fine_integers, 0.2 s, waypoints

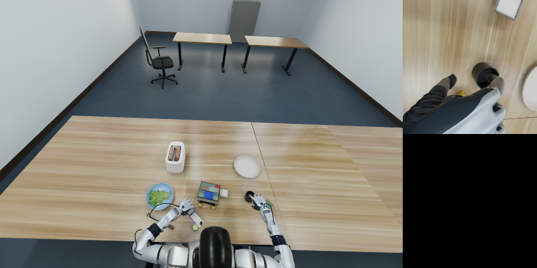R 303 -273 148, 19 11 -98, 96 19 21, 46, tips 10 69 137, 11 131 135, -5 80 89, -20 82 88, -33 86 82. L 241 126 107, -2 -9 -100, 75 -66 5, 46, tips -7 71 134, -9 132 132, 7 81 87, 20 83 85, 34 87 79. Camera -50 65 1147, 68 1 -74, 6 -100 3
30350,-27317,14808,19295,23553,3190,4649,984,6935,13657,1076,13099,13533,-529,7951,8922,-1972,8190,8761,-3339,8559,8189,24136,12639,10703,27895,12613,-820,4609,-693,7059,13446,-907,13202,13246,681,8097,8703,2019,8274,8483,3406,8717,7873

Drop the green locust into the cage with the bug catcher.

29934,-28843,14308,20359,22779,2800,5293,1031,6809,13680,1104,13187,13525,-529,7951,8922,-1973,8190,8767,-3339,8559,8187,23970,15635,10703,28348,10513,-1111,3017,-738,6922,13477,-919,13239,13244,681,8097,8703,2019,8274,8483,3406,8717,7873
